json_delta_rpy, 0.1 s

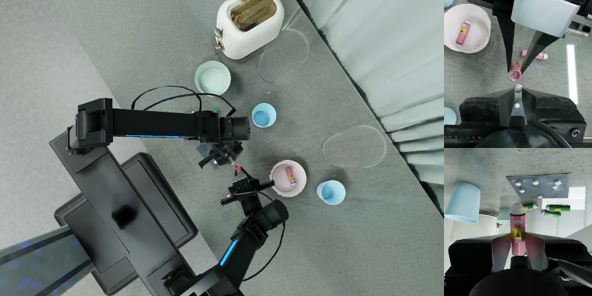R 343 -96 123, 26 83 -49, -96 23 -13, 17. L 341 -52 153, -2 -48 -87, -100 1 2, 9. Camera 304 -56 1131, 4 5 -100, 82 -58 0

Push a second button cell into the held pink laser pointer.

{"right": {"grip": 0.00}, "left": {"position": {"x": -0.2, "y": 0.0, "z": -0.4}, "rotation": {"roll": 0.1, "pitch": 0.1, "yaw": 0.0}, "grip": 0.00}}
